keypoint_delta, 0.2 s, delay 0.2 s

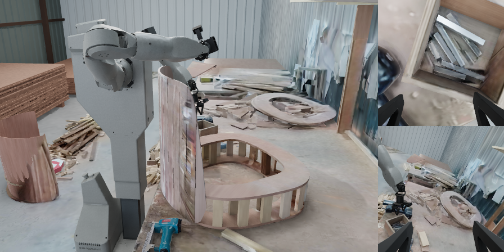R 90 189 1656, 20 0 98, 91 -37 -19, 64. L 68 749 2296, 26 94 -22, -54 -5 -84, 77. Camera 881, 0 34 94, 100 0 0

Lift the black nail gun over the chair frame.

R499500500494506500503502501 L498486545527507512475504545
